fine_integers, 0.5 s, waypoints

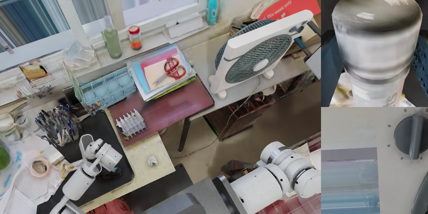R 397 -817 421, 100 -1 0, 0 5 -100, 85. L 417 195 63, 17 32 -93, -98 11 -15, 38. Camera 62 -8 1217, 35 -18 -92, -45 -89 0
39709,-81749,42082,-11647,12356,-11749,8509,41715,19531,6259,-18825,20460,1743,3771

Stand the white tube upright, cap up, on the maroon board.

39711,-81752,42073,-11677,12350,-11840,8458,44570,16189,6079,-20223,19286,-522,3082
